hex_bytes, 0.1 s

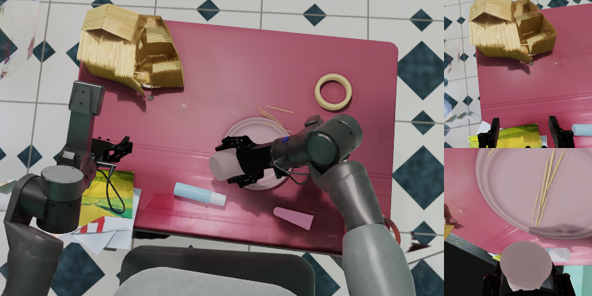R 12 1210 268, -69 72 2, 36 36 -86, 60. L -213 1109 293, 12 82 56, 98 0 -21, 70. Camera 1279, 0 97 24, 100 0 0

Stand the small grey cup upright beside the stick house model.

7E27BE7F581F87C701555800800800800800800002
